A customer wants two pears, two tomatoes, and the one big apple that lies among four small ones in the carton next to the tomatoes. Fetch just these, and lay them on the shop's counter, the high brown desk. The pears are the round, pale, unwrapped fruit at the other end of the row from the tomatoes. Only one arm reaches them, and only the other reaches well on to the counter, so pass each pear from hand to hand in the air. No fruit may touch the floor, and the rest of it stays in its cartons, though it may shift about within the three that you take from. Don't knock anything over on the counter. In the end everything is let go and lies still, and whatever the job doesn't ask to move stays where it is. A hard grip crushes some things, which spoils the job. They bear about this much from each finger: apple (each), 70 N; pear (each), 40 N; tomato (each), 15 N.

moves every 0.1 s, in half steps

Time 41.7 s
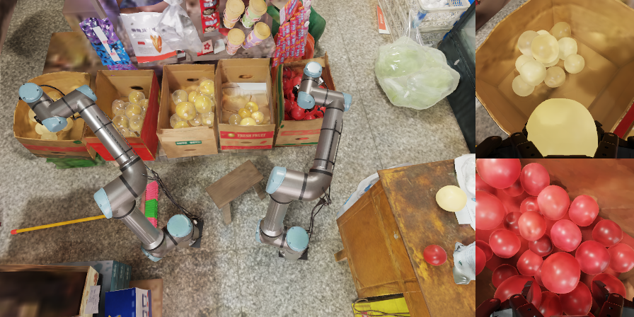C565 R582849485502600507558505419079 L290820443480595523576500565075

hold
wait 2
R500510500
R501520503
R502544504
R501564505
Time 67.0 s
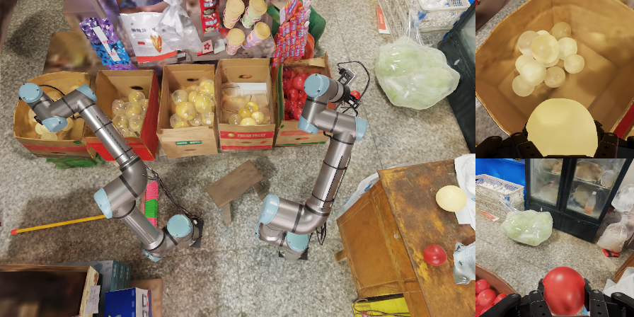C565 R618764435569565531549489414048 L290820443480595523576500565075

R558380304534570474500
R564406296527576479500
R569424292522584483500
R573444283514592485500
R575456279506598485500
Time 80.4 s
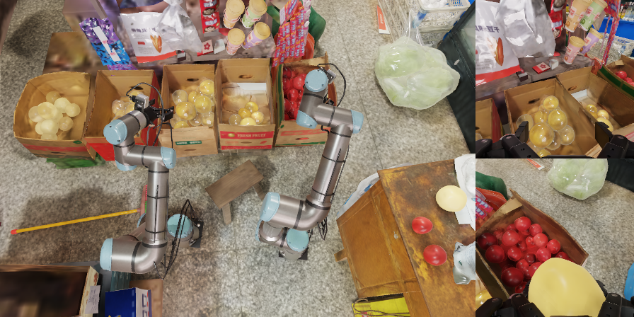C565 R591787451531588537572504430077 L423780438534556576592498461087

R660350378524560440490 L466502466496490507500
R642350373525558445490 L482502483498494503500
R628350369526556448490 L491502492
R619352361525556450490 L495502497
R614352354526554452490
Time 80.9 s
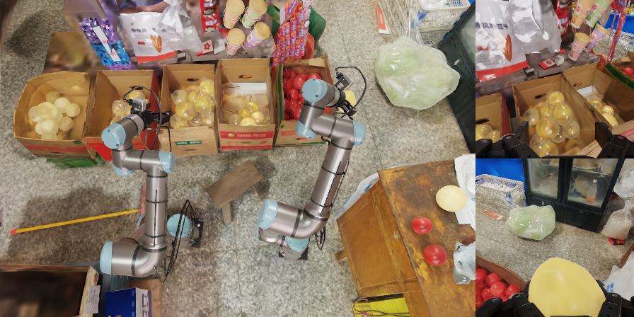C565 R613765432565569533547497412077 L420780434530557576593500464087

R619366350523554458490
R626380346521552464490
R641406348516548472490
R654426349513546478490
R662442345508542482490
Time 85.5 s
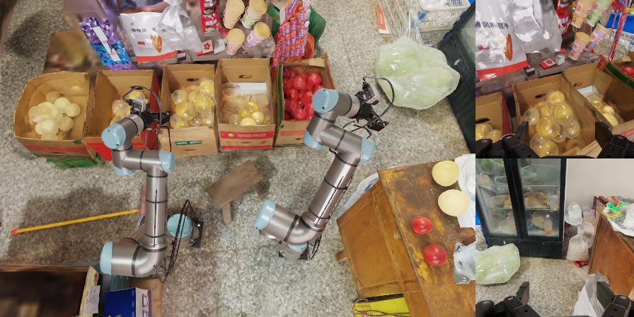C565 R631748411583553520524499403088 L420781434530557576593500464087

R352576664479448516500
R361590669474444517500
R364604671473440519500
R365612669470438519500
R359616663470438519500
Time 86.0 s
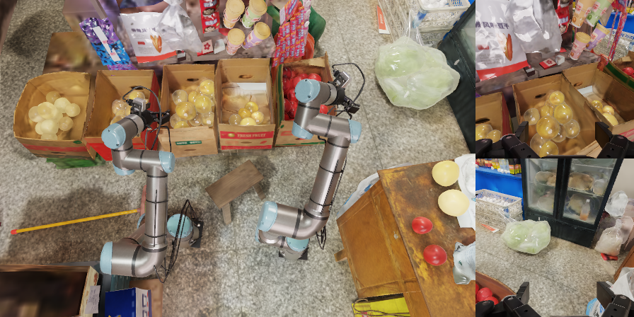C565 R610762436569563535551491415088 L420781434530557576593500464087

R354620657469436521500
R341624652467436520500
R328628645467434520500
R319628633467434520500
R314626622470434519500
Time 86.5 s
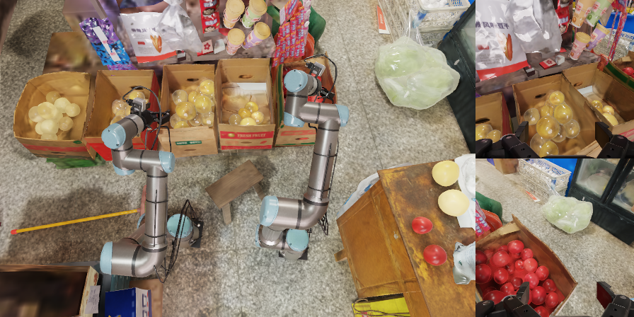C565 R587780459548576543578485439088 L420781434530557576593500464087

R310624609470434519500
R308622598473434519500
R301620585473436519500
R297620575473436519500
R293620564473436519500
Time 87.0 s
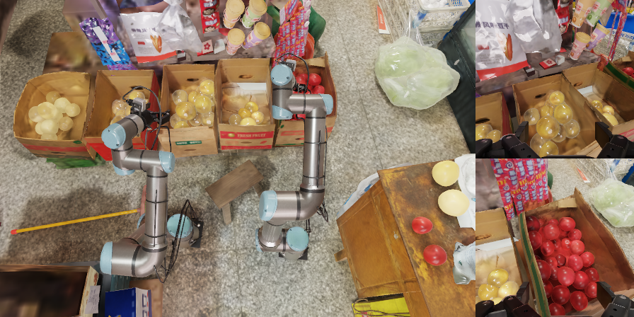C565 R561797473527585544594487468088 L420781434530557576593500464087

R290620553475436518500
R291618539475438518500
R292618530475438518500
R312626519474446517500
R332634510473452514500
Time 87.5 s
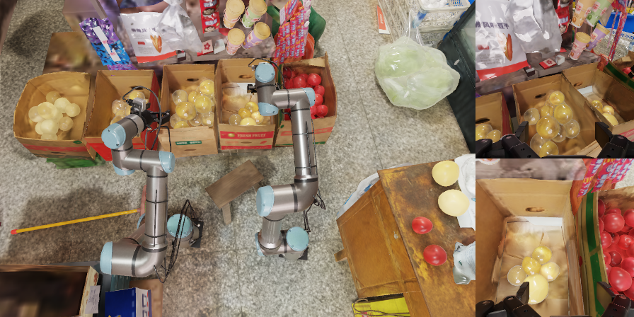C565 R527816480504593537600495504088 L420781434530557576593500464087

R372650501469464509500
R405662495466474506500
R441676490462484501500
R468686488460490497500
R485692486458494496500
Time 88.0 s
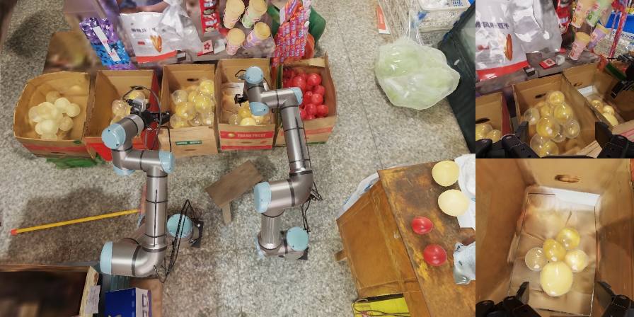C565 R514841479497598520599499517088 L420781434530557576593500464087

R495694485459496494500
R499678486462498494500
R502660485466500494500
R503626488473500495500
R502596489479500497500
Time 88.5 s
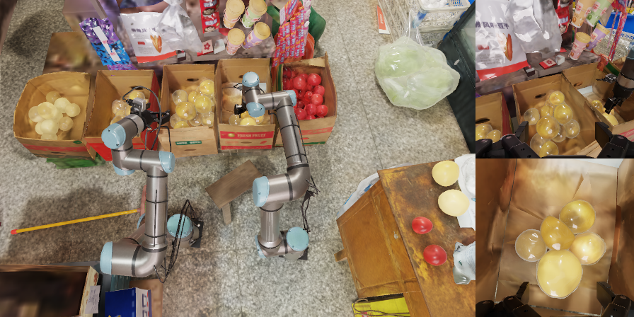C565 R514866477500600501598500518088 L420781434530557576593500464087

R501562494487500499500
R500538496491500499500
R499522497
R501512498
R500508500
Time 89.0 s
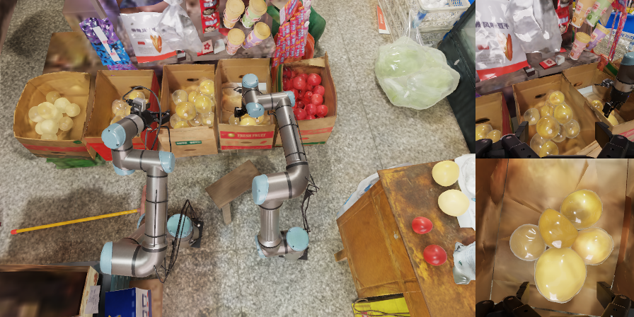C565 R514871477500600497598500518088 L420781434530557576593500464087

R500506500
R500504500
hold
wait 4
R498508499
R497518498
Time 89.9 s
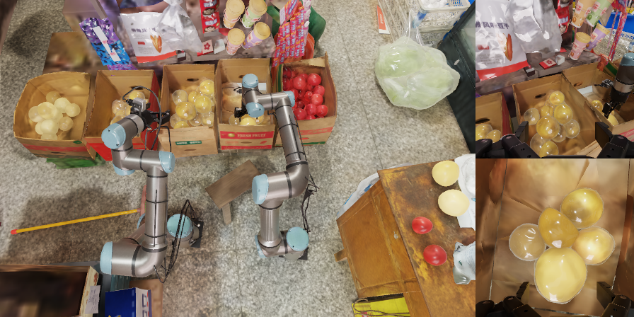C565 R514872477500600496598500518088 L420781434530557576593500464087

R495542497
R492564498
R491576495
R494582494
R496574495
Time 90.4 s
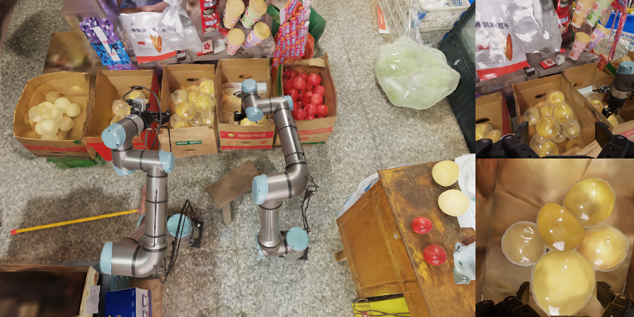C565 R513882476501600495598500518088 L420781434530557576593500464087

R496566495
R498554496
R498546496
R498534496
R498526499
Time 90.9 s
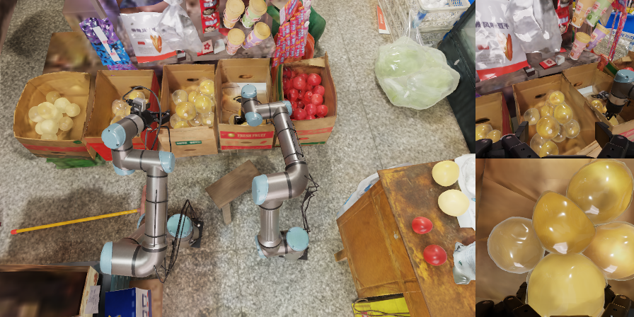C565 R513891476501600496598500518088 L420781434530557576593500464087

R498516499503500499460
R498508499503500499460
R498502499503500499460
hold
R497488501500500500462
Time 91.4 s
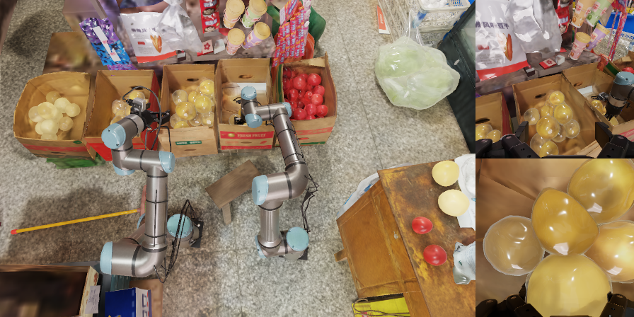C565 R513893476501600496598500518084 L420781434530557576593500464087

R497478501500500500462
R498450503500500500462
R499426506
R500412504
R498404503
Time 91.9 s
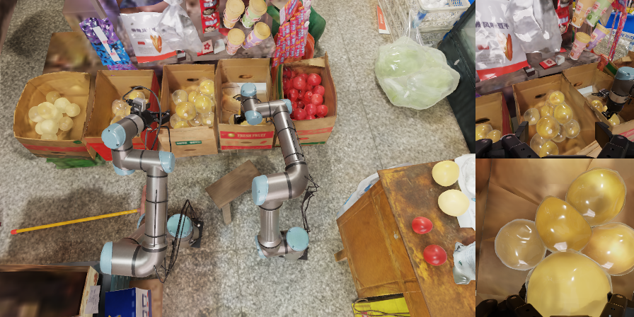C565 R513885476501600496598500518083 L420781434530557576593500464087

R499414502
R499428502
R500450500
R500468500
R500482500
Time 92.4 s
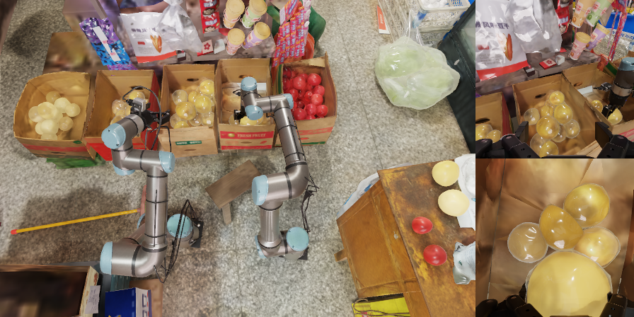C565 R513876476501600496598500518083 L420781434530557576593500464087

R500490500
R500494500
hold
hold
hold
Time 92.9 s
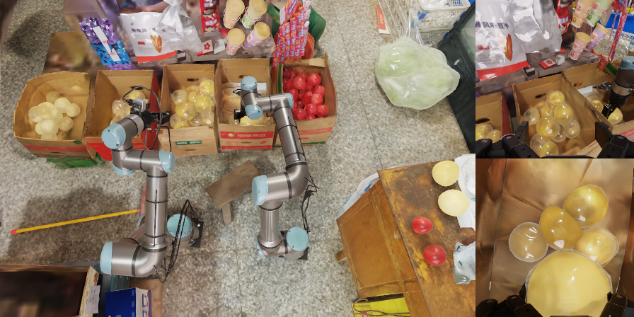C565 R513875476501600496598500518083 L420781434530557576593500464087

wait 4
R500490504502500501490
R499476506504500500490
R496440514512500503490
R496410519519500504490
R496360523529500506490
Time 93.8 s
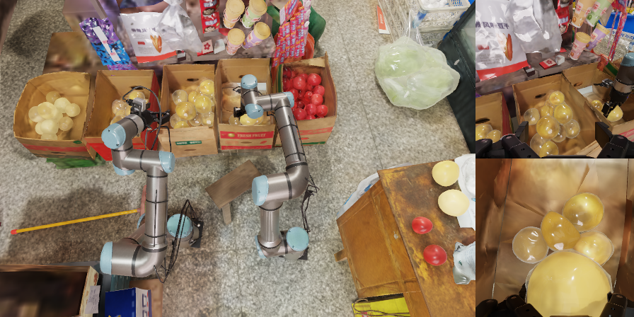C565 R512869478500600500598500518083 L420781434530557576593500464087

R497322524537500508490
R500294519542500508490
R505276515546500509490
R528278507545506503490
R550286502544512500490
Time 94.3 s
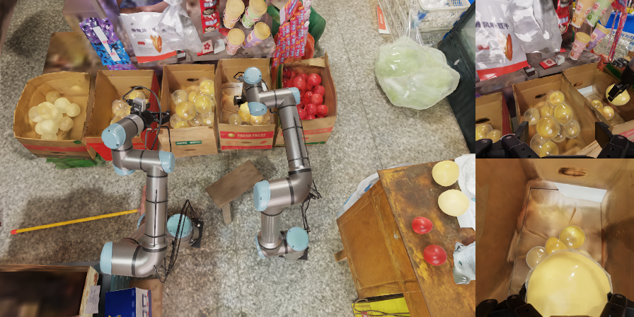C565 R513840481497598521598500518083 L420781434530557576593500464087

R591306496540524496490
R625326493536534491490
R664344485533546487490
R693356477531556483490
R706364466529560482490
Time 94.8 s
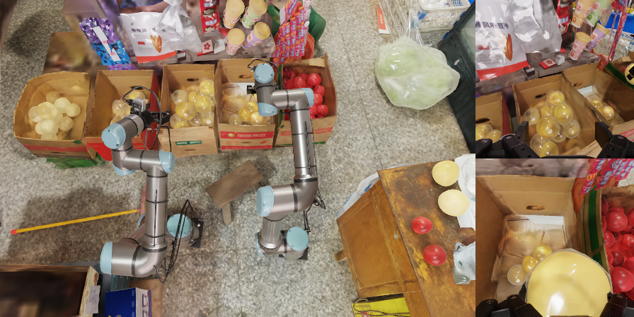C565 R532815479507592538600493498083 L420781434530557576593500464087

R711370457527564481490
R708372446526564483490
R704376437526564483490
R700376425526564483490
R697376414527564481490
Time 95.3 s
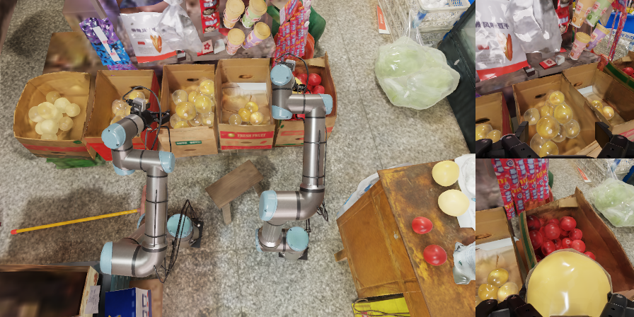C565 R560798473527586544594487468083 L420781434530557576593500464087

R690376403529564482490
R684376393530564481490
R677376381530564481490
R670376373530564481490
R661378361530564481490
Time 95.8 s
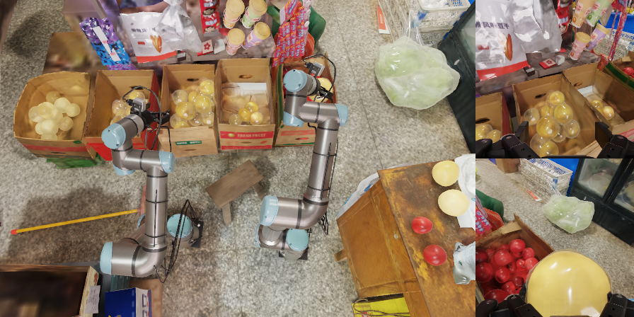C565 R591777456552574543574486434083 L420781434530557576593500464087

R655378352530562481490
R643378341533562480490
R635378334533562480490
R627384324531566479490
R619390317530568481490
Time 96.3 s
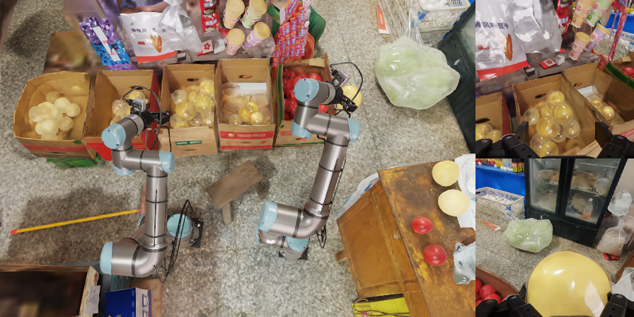C565 R613759433572561533547492412083 L420781434530557576593500464087

R616404308525574482490
R612414299519578483490
R608428290514586485490
R603438282508592486490
R596440271503598483490
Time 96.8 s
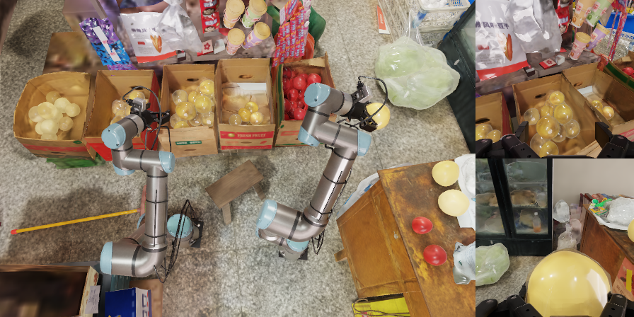C565 R630747402585553504506498400083 L420781434530557576593500464087

R588440261500602481490
R580448262498596480490
R572456264495588481490
R565476271496576486490
R560494277497566489490
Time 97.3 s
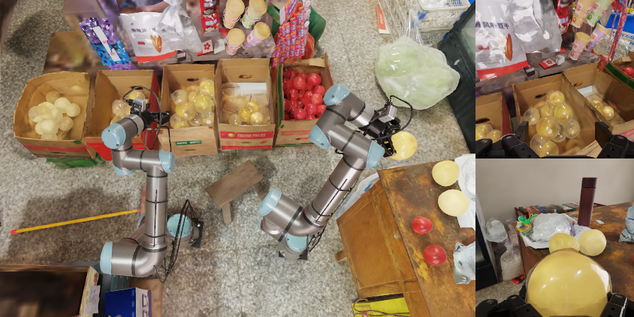C565 R643740367581545463459499409083 L420781434530557576593500464087

R550518297499552495490
R542536318500540496490
R532548356499528497490
R526552390499520497490
R518548427499512497490
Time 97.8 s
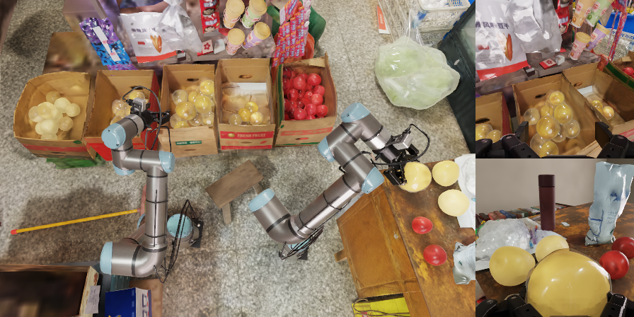C565 R649744343573543447442500419083 L420781434530557576593500464087

R514542453498508499490
R509530473
R506520485
R502510492500500500514
R502506497500500500505
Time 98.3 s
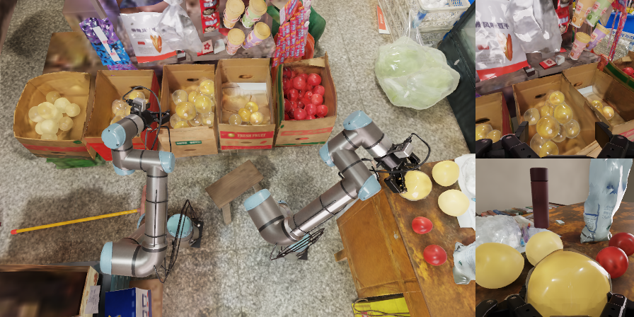C565 R651749338572543445439499421083 L420781434530557576593500464087

R501502498500500500505
R501502498500500500505
hold
hold
hold
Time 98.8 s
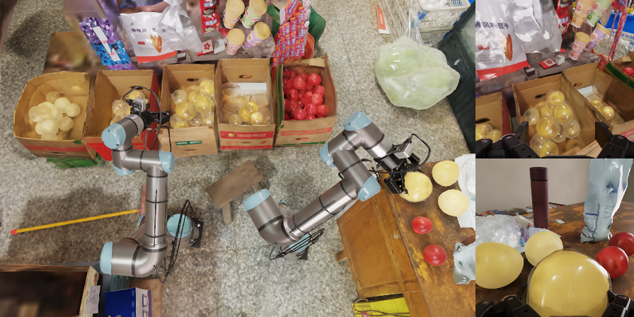C565 R651750338572542445439499421088 L420781434530557576593500464087

hold
hold
hold
R496498502
R492496505
R479488516
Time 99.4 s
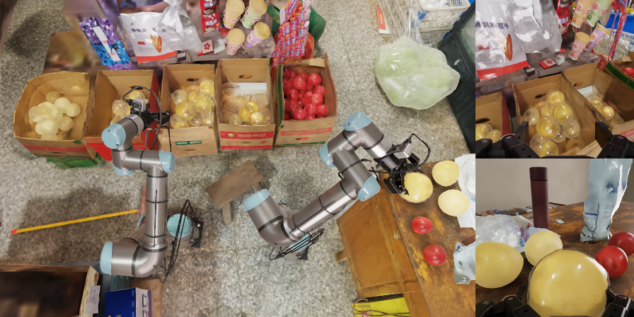C565 R651749338572543445439500421088 L420781434530557576593500464087

R470480527
R453468540
R441456549
R433450554
R431446554
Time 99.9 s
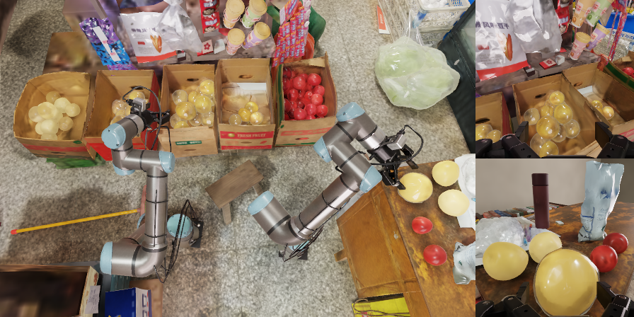C565 R644744344571543445439500421088 L420781434530557576593500464087

R438454547
R444462539
R458474528
R469482521
R480490514
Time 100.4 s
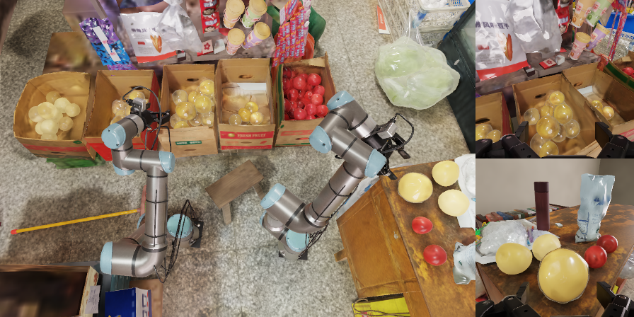C565 R636739349572543445439500421088 L420781434530557576593500464087

R489494507
R494498506
R498498503
hold
hold
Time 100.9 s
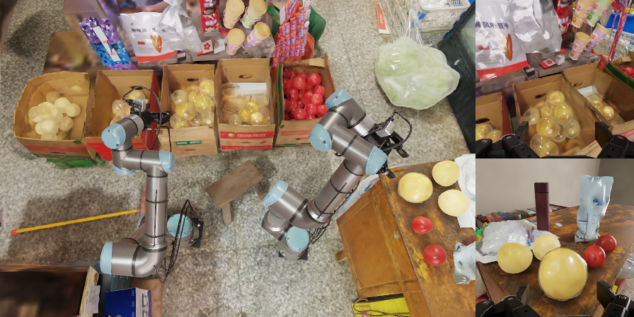C565 R635738350572543445439500421088 L420781434530557576593500464087

hold
hold
hold
hold
hold
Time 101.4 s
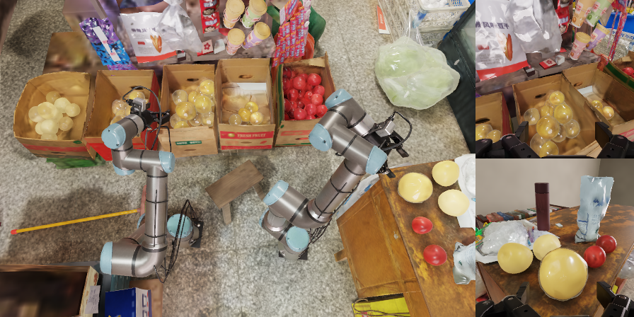C565 R635738350572542445439499421088 L420781434530557576593500464087

hold
hold
hold
hold
hold
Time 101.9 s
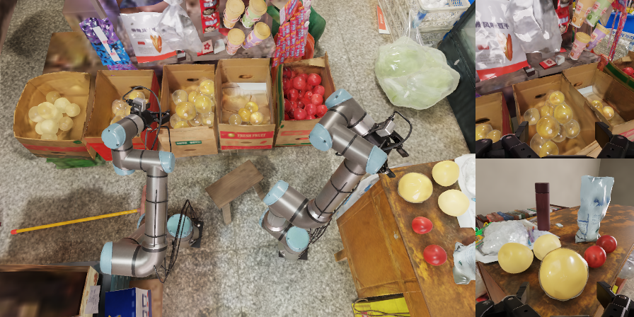C565 R635738350572542445439499421088 L420781434530557576593500464087

hold
hold
hold
hold
hold
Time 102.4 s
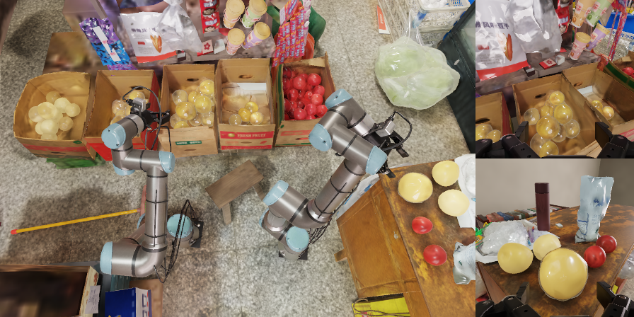C565 R635738350572542445439499421088 L420781434530557576593500464087

done
